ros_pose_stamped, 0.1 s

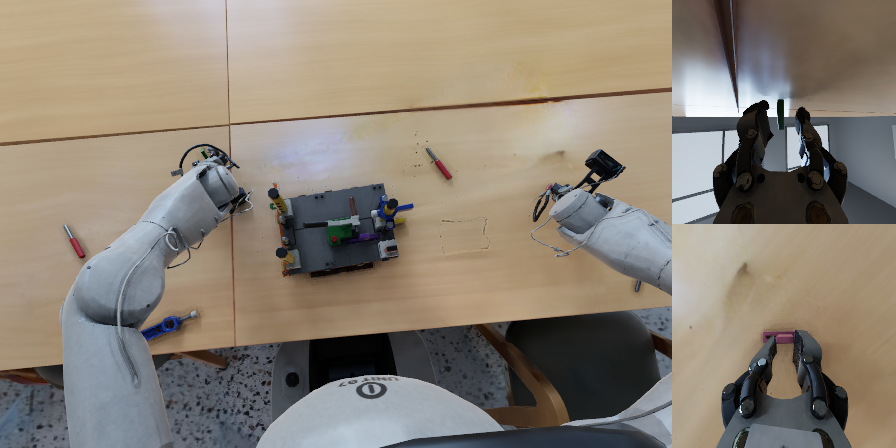R 447 -590 33, 42 -46 -78, -74 -67 0, 23. L 629 346 25, 60 29 -75, -43 90 0, 34. Camera 238 32 909, 20 -2 -98, -9 -100 0
right_pose: {position: {x: 0.4474, y: -0.5898, z: 0.0331}, orientation: {x: 0.863, y: -0.381, z: 0.303, w: 0.135}}
right_gripper: {position: 0.0227}
left_pose: {position: {x: 0.6285, y: 0.3460, z: 0.0252}, orientation: {x: -0.209, y: 0.911, z: 0.077, w: 0.347}}
left_gripper: {position: 0.0336}

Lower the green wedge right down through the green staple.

right_pose: {position: {x: 0.4474, y: -0.5899, z: 0.0332}, orientation: {x: 0.863, y: -0.381, z: 0.303, w: 0.135}}
right_gripper: {position: 0.0000}
left_pose: {position: {x: 0.6273, y: 0.3437, z: 0.0237}, orientation: {x: -0.207, y: 0.912, z: 0.077, w: 0.346}}
left_gripper: {position: 0.0338}
